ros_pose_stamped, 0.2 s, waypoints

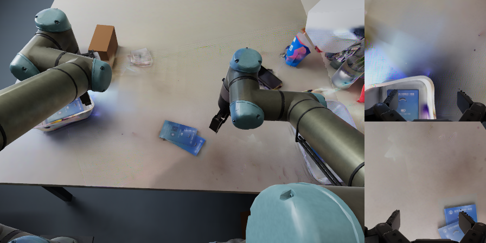R 452 -179 108, 1 0 -100, -79 61 0, 87. L 526 313 127, -1 0 -100, -89 -46 0, 87. Camera 5 -3 858, 51 -4 -86, 2 -100 6
right_pose: {position: {x: 0.4524, y: -0.1794, z: 0.1080}, orientation: {x: -0.443, y: 0.896, z: 0.000, w: 0.004}}
right_gripper: {position: 0.0870}
left_pose: {position: {x: 0.5259, y: 0.3133, z: 0.1274}, orientation: {x: 0.853, y: -0.522, z: -0.004, w: 0.001}}
left_gripper: {position: 0.0874}

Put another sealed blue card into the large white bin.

right_pose: {position: {x: 0.4623, y: -0.0454, z: 0.0889}, orientation: {x: -0.563, y: 0.827, z: 0.001, w: 0.003}}
right_gripper: {position: 0.0876}
left_pose: {position: {x: 0.5263, y: 0.3123, z: 0.1277}, orientation: {x: 0.851, y: -0.525, z: -0.001, w: 0.000}}
left_gripper: {position: 0.0876}
